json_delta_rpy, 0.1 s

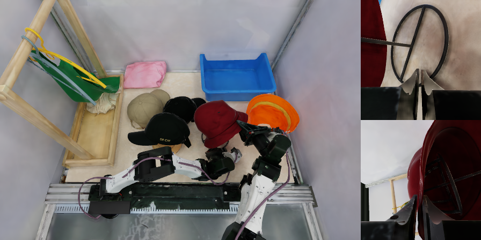R 242 -271 240, 93 32 -16, -23 17 -96, 9. L 226 -189 19, 86 -34 -37, -50 -51 -70, 0. Camera -166 -38 983, 50 2 -87, 1 -100 -2

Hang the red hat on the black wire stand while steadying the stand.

{"right": {"position": {"x": -0.6, "y": -0.2, "z": -0.8}, "rotation": {"roll": -0.6, "pitch": -0.1, "yaw": 0.2}}}
